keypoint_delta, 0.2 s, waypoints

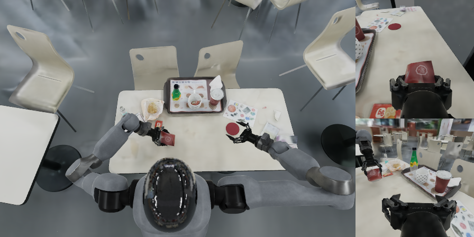R 322 1187 395, -67 47 58, 65 0 76, 101. L -52 1303 358, 70 71 -11, -16 0 -99, 79. Camera 1363, 1 93 36, 100 -1 0

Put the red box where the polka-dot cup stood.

R500500500497500497503500503 L519502507501499505500499492
